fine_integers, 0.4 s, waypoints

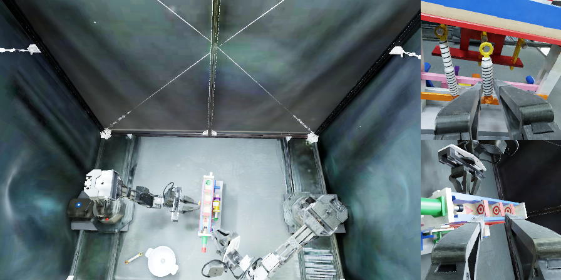R -116 -16 275, 69 62 -36, 56 -15 82, 22. L 6 53 129, -6 -100 -3, -99 6 14, 10. Camera -219 19 1244, 45 -2 -89, 1 -100 2
-11560,-1645,27480,15232,19170,16528,2230,566,5284,12905,12491,-11613,10497,1034

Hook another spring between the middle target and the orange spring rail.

-11560,-1645,27477,15223,19160,16527,2158,623,4035,13188,12359,-11518,10580,0
